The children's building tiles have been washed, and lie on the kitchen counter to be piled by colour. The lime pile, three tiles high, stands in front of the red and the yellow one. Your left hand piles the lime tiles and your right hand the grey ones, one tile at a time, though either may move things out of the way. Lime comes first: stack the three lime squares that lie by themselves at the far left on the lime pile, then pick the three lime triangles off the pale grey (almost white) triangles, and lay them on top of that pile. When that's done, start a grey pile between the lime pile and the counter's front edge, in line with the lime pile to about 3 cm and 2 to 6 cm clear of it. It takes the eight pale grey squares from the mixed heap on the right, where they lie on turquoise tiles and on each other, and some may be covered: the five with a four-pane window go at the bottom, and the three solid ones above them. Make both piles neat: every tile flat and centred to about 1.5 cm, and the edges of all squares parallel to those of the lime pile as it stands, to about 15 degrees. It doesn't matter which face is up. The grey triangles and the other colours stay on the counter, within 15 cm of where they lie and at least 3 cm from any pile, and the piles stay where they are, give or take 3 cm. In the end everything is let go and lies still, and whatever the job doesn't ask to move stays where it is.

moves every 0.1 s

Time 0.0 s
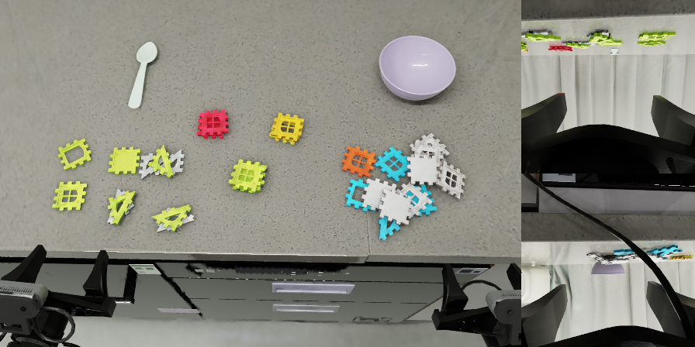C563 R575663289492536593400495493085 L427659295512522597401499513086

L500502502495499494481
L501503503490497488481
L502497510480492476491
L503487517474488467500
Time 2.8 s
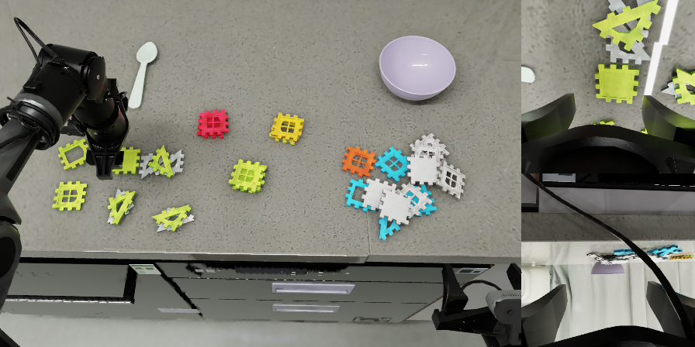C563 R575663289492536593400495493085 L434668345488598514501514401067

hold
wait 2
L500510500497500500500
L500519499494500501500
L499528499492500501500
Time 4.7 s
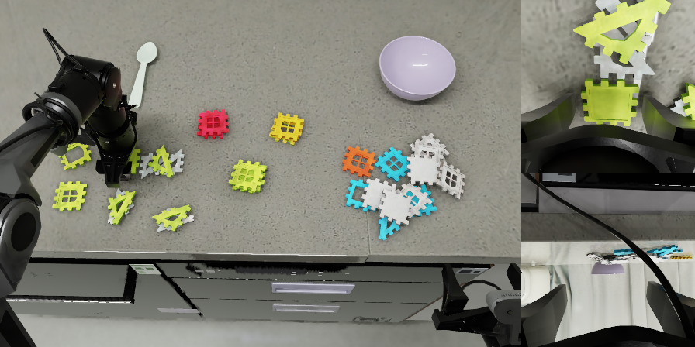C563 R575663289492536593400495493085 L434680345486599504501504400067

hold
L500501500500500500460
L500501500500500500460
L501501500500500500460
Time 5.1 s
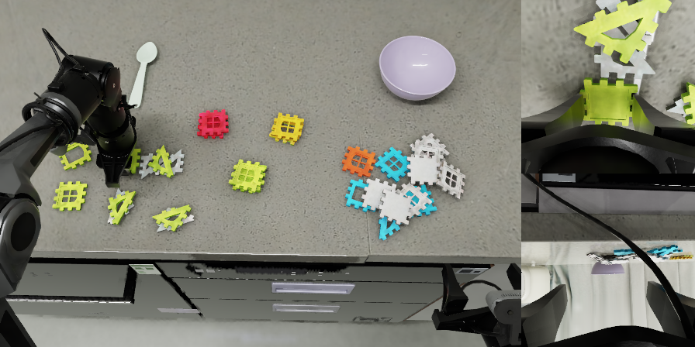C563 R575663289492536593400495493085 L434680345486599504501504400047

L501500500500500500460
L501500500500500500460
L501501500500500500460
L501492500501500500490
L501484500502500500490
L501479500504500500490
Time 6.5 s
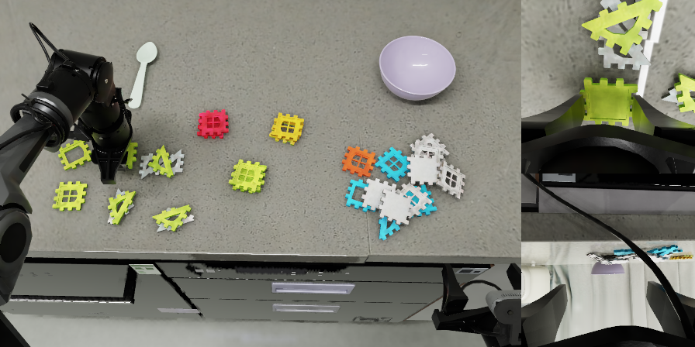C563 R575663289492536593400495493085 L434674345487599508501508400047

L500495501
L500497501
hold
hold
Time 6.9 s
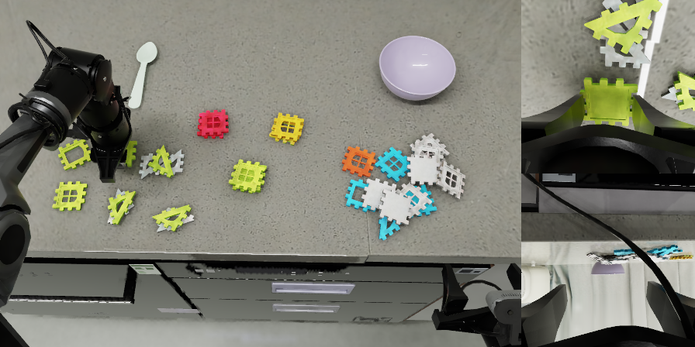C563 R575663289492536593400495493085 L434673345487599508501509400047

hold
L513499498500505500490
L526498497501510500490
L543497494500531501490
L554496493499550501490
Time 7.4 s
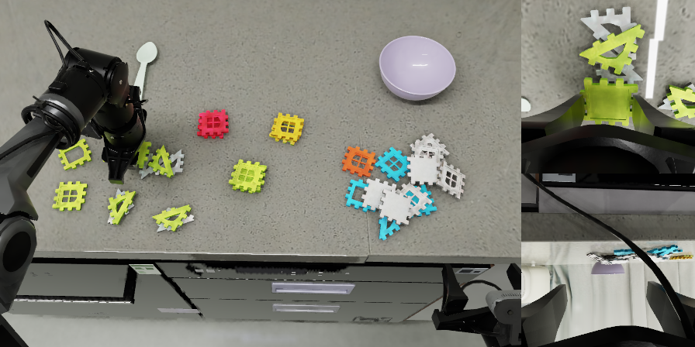C563 R575663289492536593400495493085 L442672344489599511482509402047

L554497492498563502490
L550497493498568502490
L546497495499569503490
L545497495500569503490
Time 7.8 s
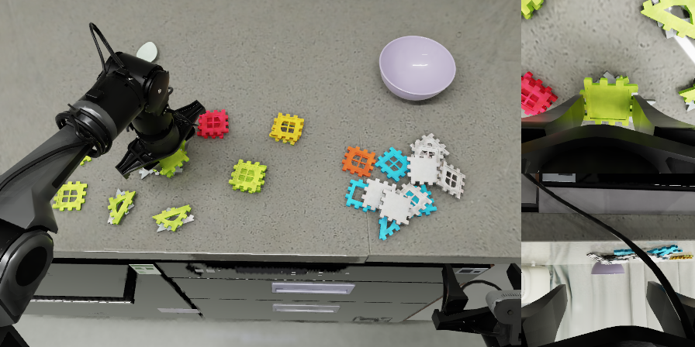C563 R575663289492536593400495493085 L458670340497599514419506441047

L548498494501569503490
L552499494502569503490
L562499493504558502490
L571499492505547501490
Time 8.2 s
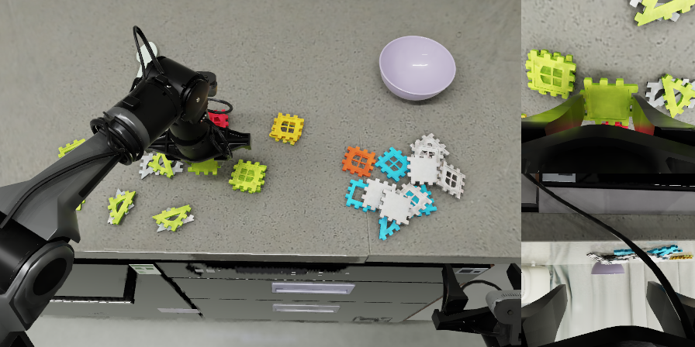C563 R575663289492536593400495493085 L474669336505599515401504510047

L562508493503527500490
L548516494500513500490
L526520498499504500490
L513519500499501500490
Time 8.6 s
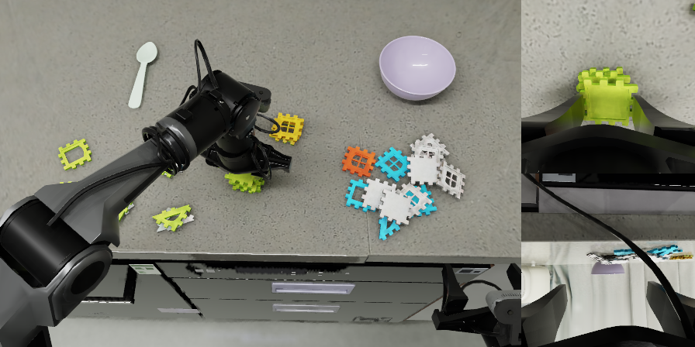C563 R575663289492536593400495493085 L487673333506599513404502528047

L507511502
L506505502
L506502502
L506502502
L506502503
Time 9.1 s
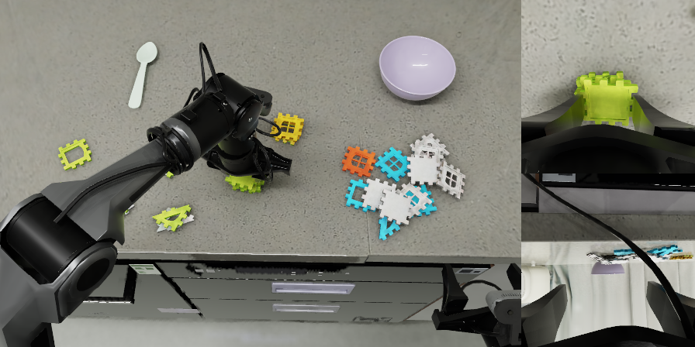C563 R575663289492536593400495493085 L487675333505599512404502528047

L506502502
L505502502
L504502500
L502501500
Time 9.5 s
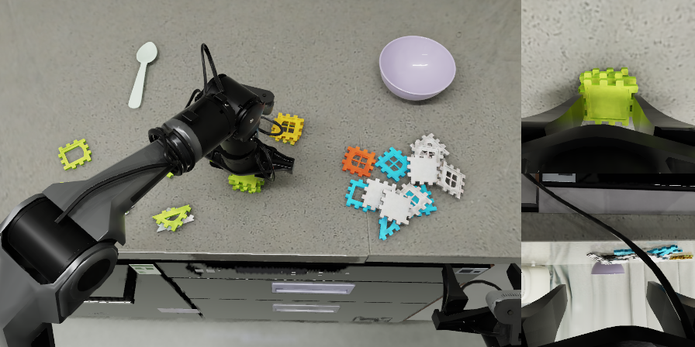C563 R575663289492536593400495493085 L489675333507599513404503528047

hold
hold
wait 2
L500500500500500500521
L500500500500500500521
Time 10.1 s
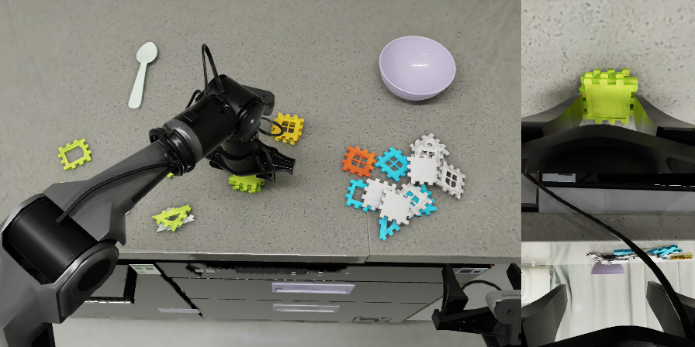C563 R575663289492536593400495493085 L489675333507599513404503528057

L500500500500500500516
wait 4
L499494500
L498488500501500499500
L479485497501499500500
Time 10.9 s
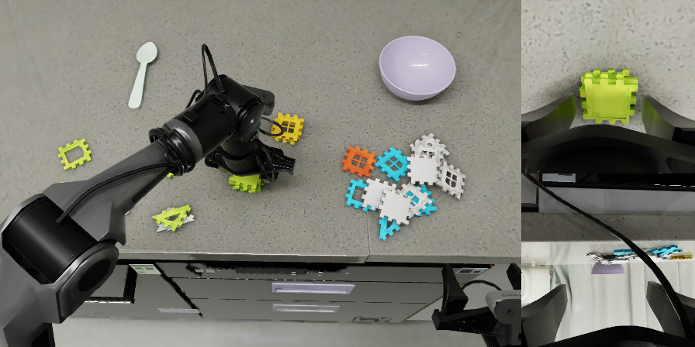C563 R575663289492536593400495493085 L488675333507599513404503528066

L459482494500499501500
L437487492499497501500
L423494493500495501500
L419500492500491500500
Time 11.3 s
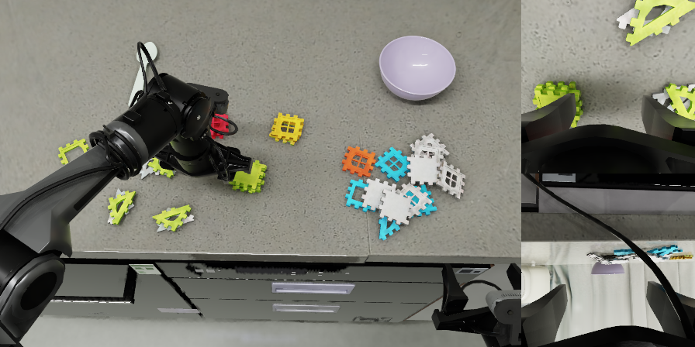C563 R575663289492536593400495493085 L468671331506599513403503522066

L419502492501489500500
L420503492501487500500
L421503491500487500500
L421504491500488500500
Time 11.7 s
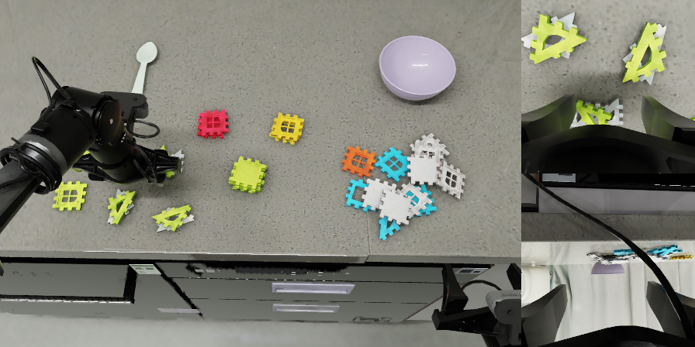C563 R575663289492536593400495493085 L441671329504599514400503506066

L421504490500490500500
L426506490500494501500
L431507491
L452513494
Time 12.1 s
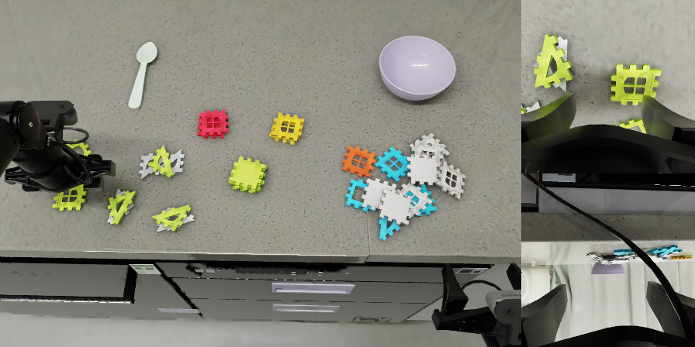C563 R575663289492536593400495493085 L417672326502599516400502497066

L470517496
L487515498
L495511499
L498509500
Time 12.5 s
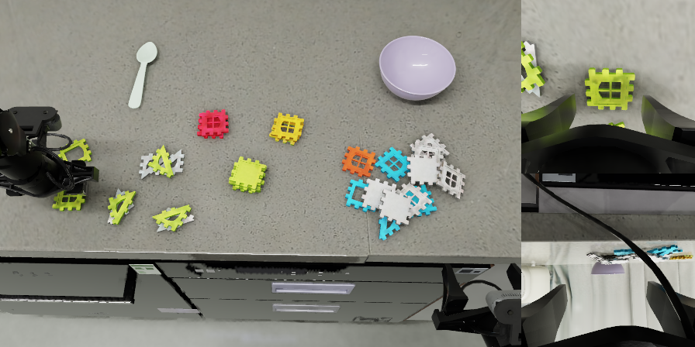C563 R575663289492536593400495493085 L412674326502599517400502499066

L499508500
L499508500
L499508500
L499506500
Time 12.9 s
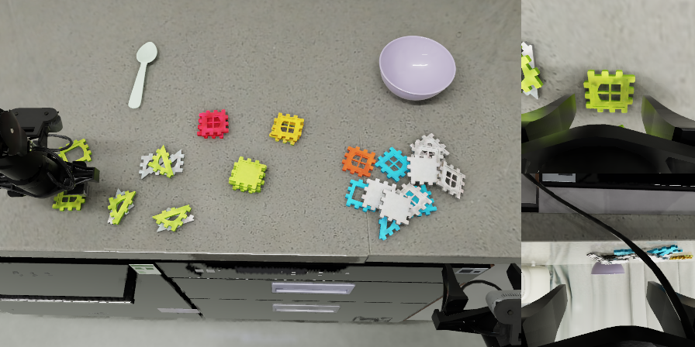C563 R575663289492536593400495493085 L412675326503599515400503499066

L500503500
L500501500
hold
hold
L500505500
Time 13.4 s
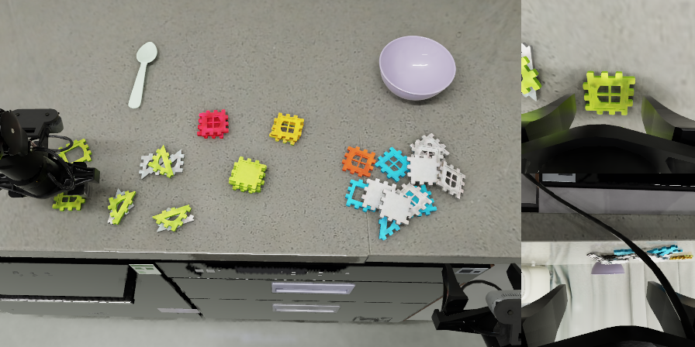C563 R575663289492536593400495493085 L412676326503599515400503499066

L500511500
L500513499
L500512499
L500507499
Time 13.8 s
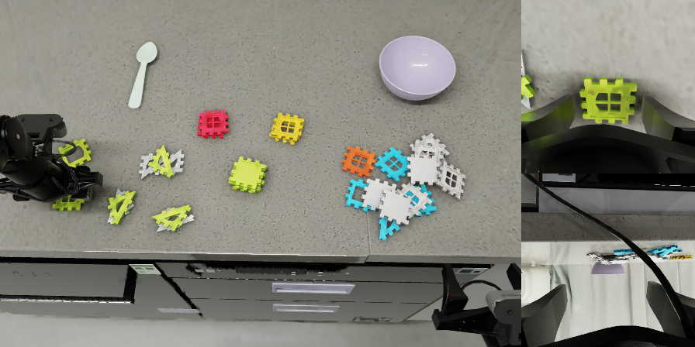C563 R575663289492536593400495493085 L412679326503599515400503499066

L500503499
hold
hold
hold
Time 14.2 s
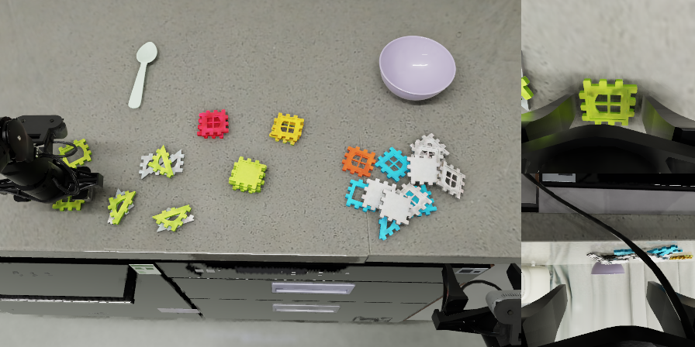C563 R575663289492536593400495493085 L412680326503599515400503499066

L500501500499499500460
L500500500499499500460
L500500500499500500460
L500500500499500500460
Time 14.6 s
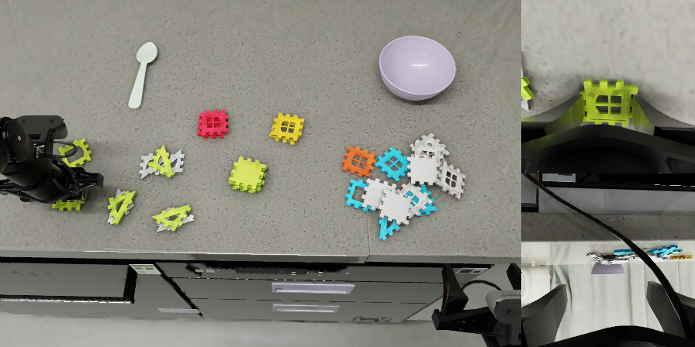C563 R575663289492536593400495493085 L412680326503599515400503499047

L500500500499500500460
L500500500499500500460
L500492500
L500483499
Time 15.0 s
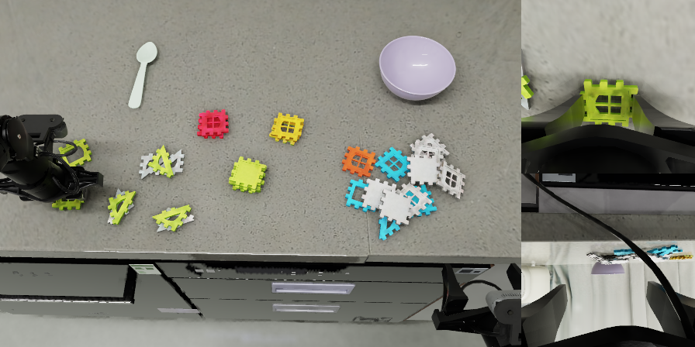C563 R575663289492536593400495493085 L412679326503599514400503499047

L500478500
L500477499
L500482500
L500488499
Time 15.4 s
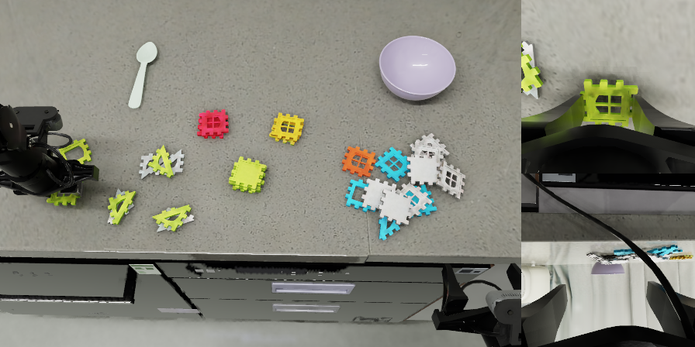C563 R575663289492536593400495493085 L412675326503599513400503499047

L500492499
L500494500
L500494500
L500494500
L500495500
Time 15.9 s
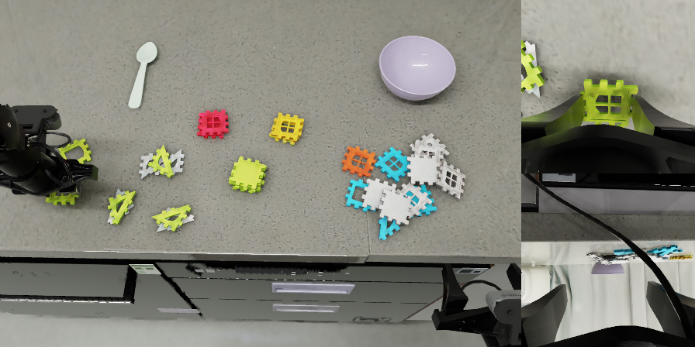C563 R575663289492536593400495493085 L412673326503599514400503499047

L500497500
hold
hold
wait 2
L512499502
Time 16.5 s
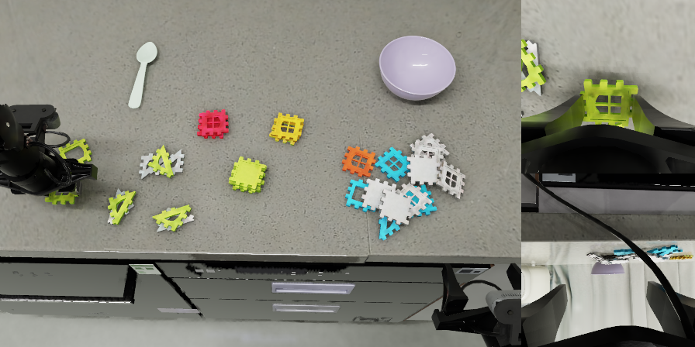C563 R575663289492536593400495493085 L412673326503599514400503498047

L525498504
L548496507500504499490
L564494508500507499490
L574494509501510499490
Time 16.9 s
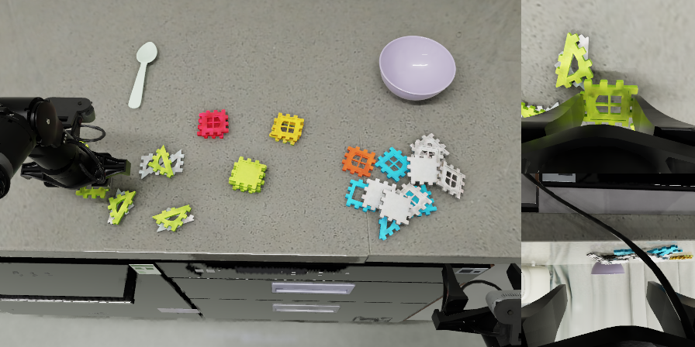C563 R575663289492536593400495493085 L429671328504599515400504504047

L577495509500512500490
L578497509499513500490
L578497509499514500490
L578497509499512500490
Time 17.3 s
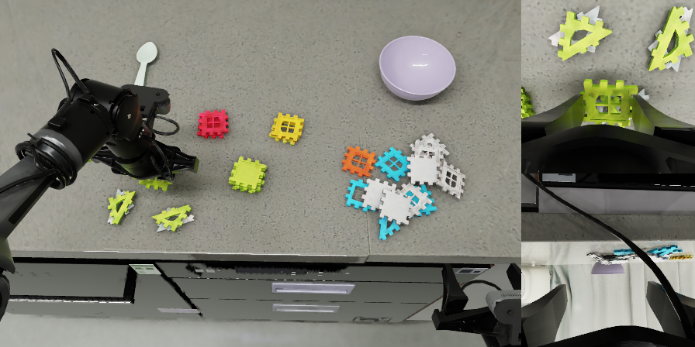C563 R575663289492536593400495493085 L456668330508599514402505520047

L577496509500510500490
L576496508501506500490
L574495508503503499490
L557504506
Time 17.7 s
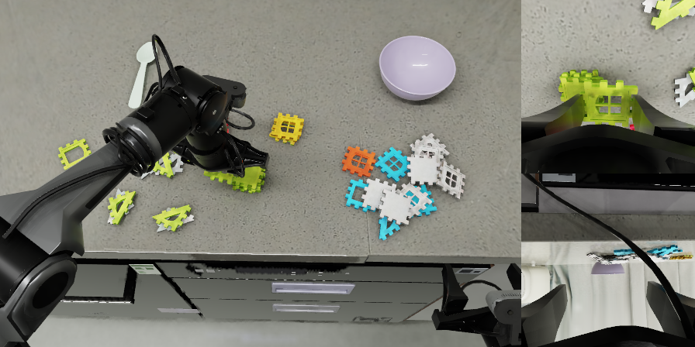C563 R575663289492536593400495493085 L482668332509598515404505528047

L540513505500500500490
L519516504
L506515503499500502490
L501506502
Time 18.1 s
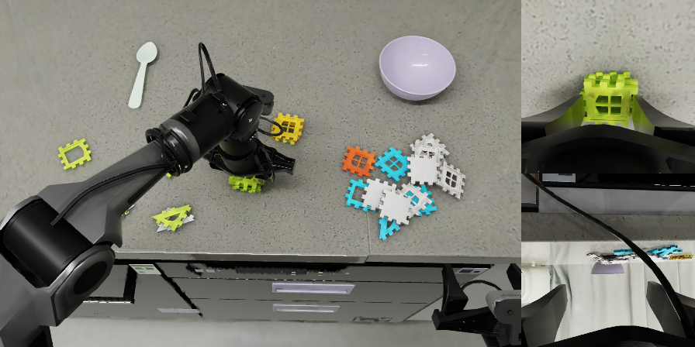C563 R575663289492536593400495493085 L489674332508599512404504527047

L501499503
L501497502
L501497502
L501497502
L501497502
L501497502
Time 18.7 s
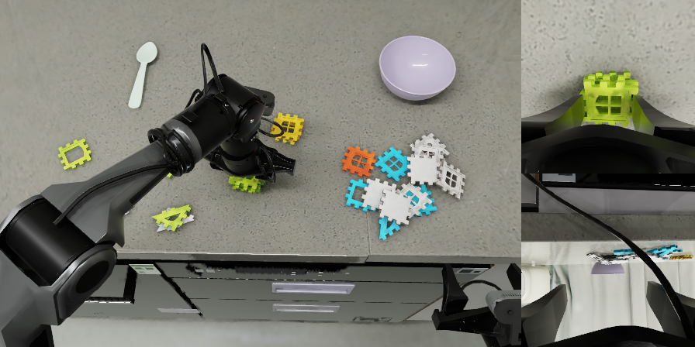C563 R575663289492536593400495493085 L489674332507599512404503528047

L500497502
L500497502
L500497501
L500498500
L500498500
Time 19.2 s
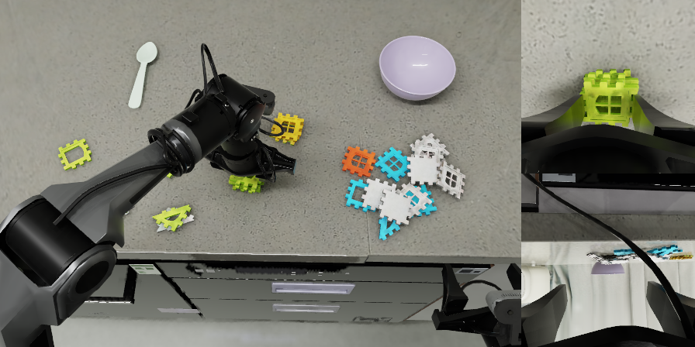C563 R575663289492536593400495493085 L489674333507599513404503528047

hold
hold
hold
hold
hold
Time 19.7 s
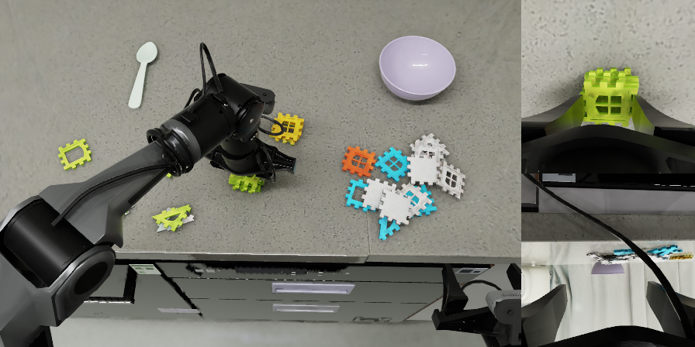C563 R575663289492536593400495493085 L489674333508599514404504528047

L500501500499500500521
L500500500499500500521
L499500500499500500516
hold
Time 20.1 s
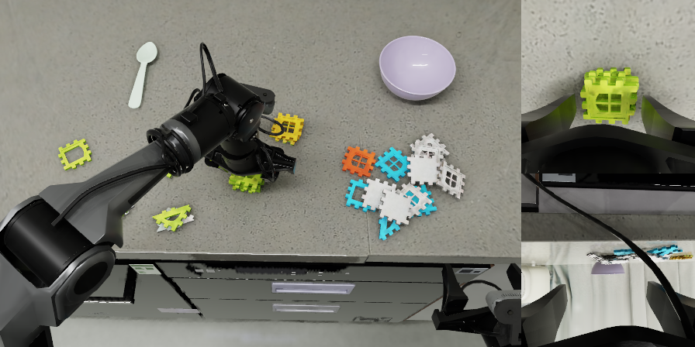C563 R575663289492536593400495493085 L489674333508599514404504528066

hold
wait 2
L497493500501499500500
L495486501502499499500
L474485503501499499500
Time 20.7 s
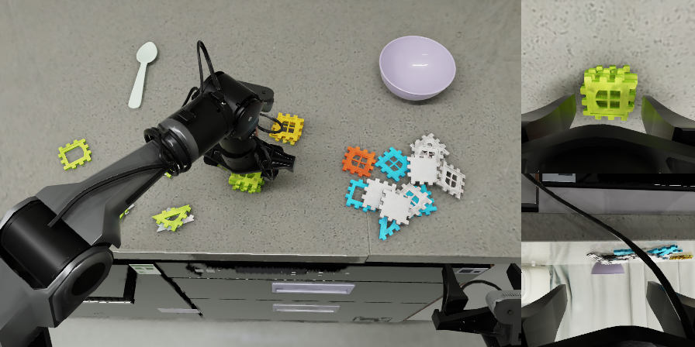C563 R575663289492536593400495493085 L488672333509599515404504528066

L454486506500499500500
L432495508498491501500
L423502508497483501500
L420506507497473501500
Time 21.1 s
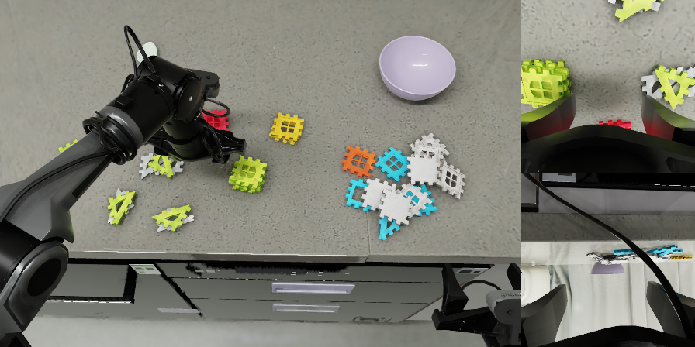C563 R575663289492536593400495493085 L466669337505599514401503515066

L421507508498467500500
L422507510499462499500
L421507511500460499500
L420507511500464500500
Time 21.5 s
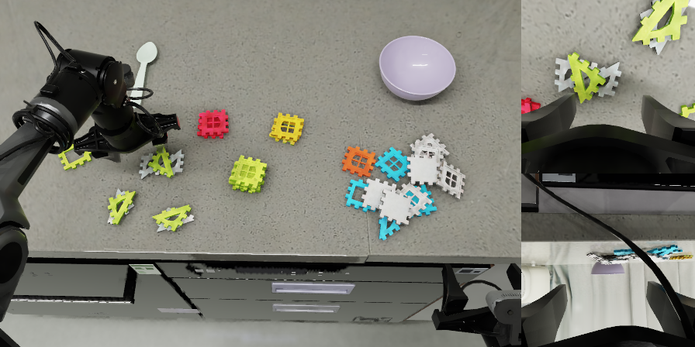C563 R575663289492536593400495493085 L440669342500599514404504473066

L420507510501468501500
L425508509501479501500
L430510510501488501500
L452516509500495501500
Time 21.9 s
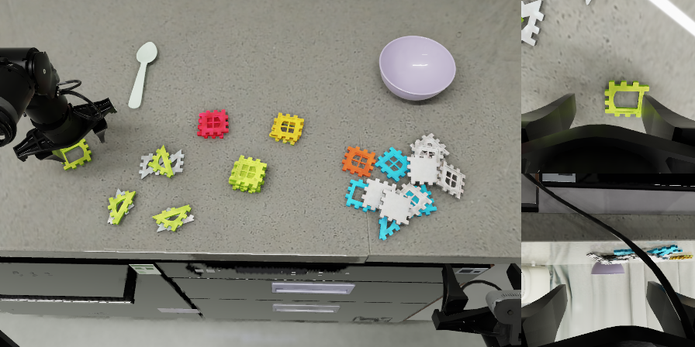C563 R575663289492536593400495493085 L416671345496599514414504450066

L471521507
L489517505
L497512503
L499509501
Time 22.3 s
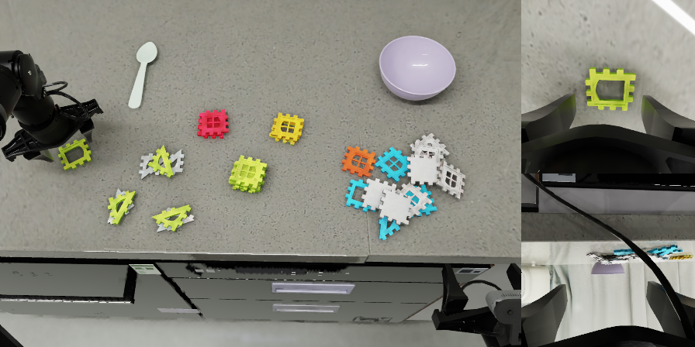C563 R575663289492536593400495493085 L411674347496599515414504449066

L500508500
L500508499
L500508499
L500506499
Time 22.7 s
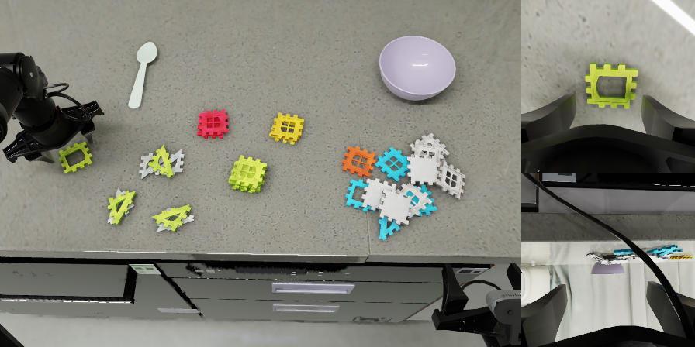C563 R575663289492536593400495493085 L411675347496599514414503450066

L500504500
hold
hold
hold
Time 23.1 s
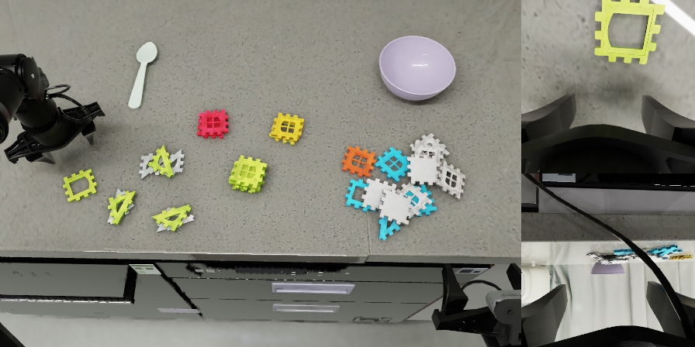C563 R575663289492536593400495493085 L411676347496599514414503450066

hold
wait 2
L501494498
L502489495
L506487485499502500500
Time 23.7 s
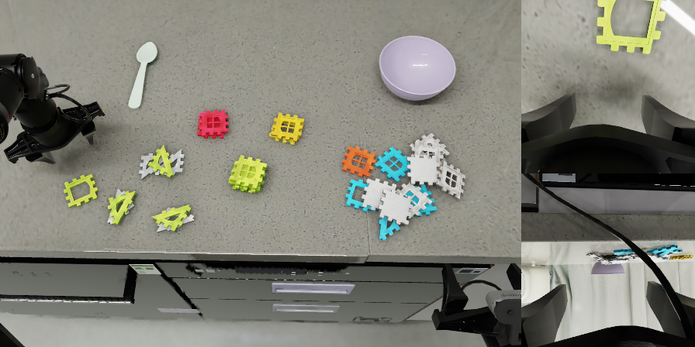C563 R575663289492536593400495493085 L411675347496599515414504450066

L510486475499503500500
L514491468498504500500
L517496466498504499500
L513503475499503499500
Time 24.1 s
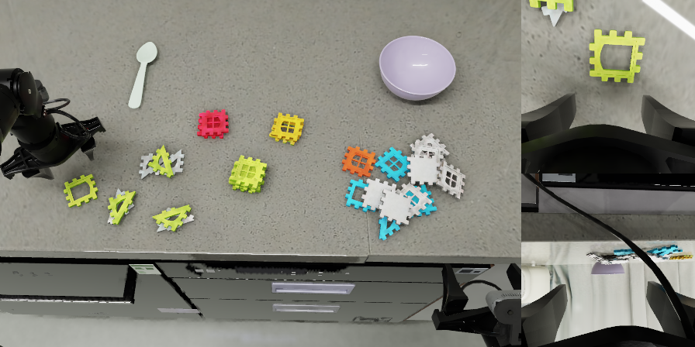C563 R575663289492536593400495493085 L414672336496599512412503453066

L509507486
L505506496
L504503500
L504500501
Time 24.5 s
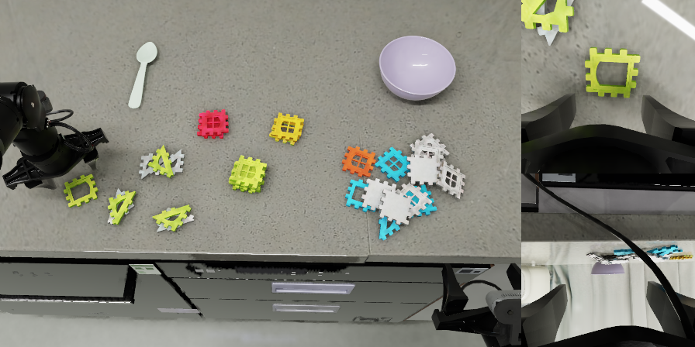C563 R575663289492536593400495493085 L414674334496599513412503453066

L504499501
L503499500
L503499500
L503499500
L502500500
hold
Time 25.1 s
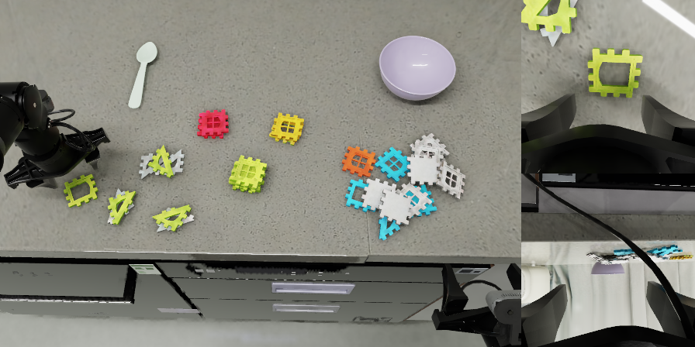C563 R575663289492536593400495493085 L415674334496599513411503454066

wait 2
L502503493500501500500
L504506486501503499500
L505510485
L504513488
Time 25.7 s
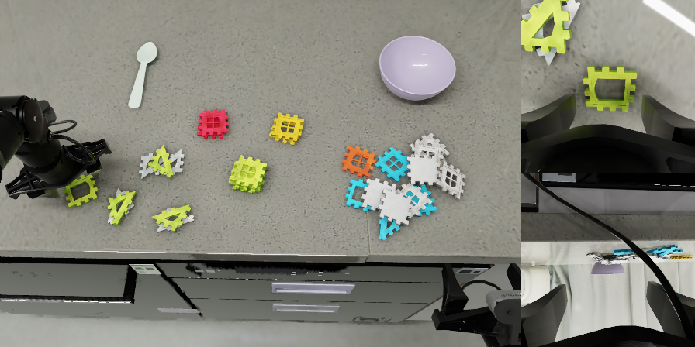C563 R575663289492536593400495493085 L416676330497599514410504456066

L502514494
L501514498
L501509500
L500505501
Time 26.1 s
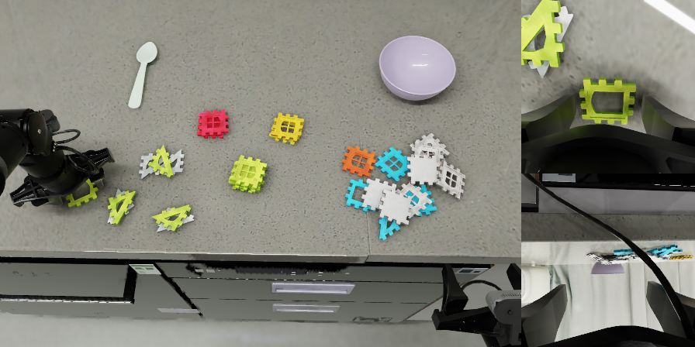C563 R575663289492536593400495493085 L416679328498599515410504457066

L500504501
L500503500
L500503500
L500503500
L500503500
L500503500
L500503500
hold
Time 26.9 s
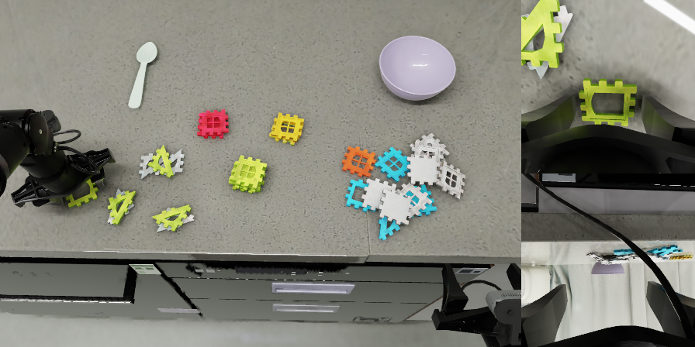C563 R575663289492536593400495493085 L416680329498599514410504457066

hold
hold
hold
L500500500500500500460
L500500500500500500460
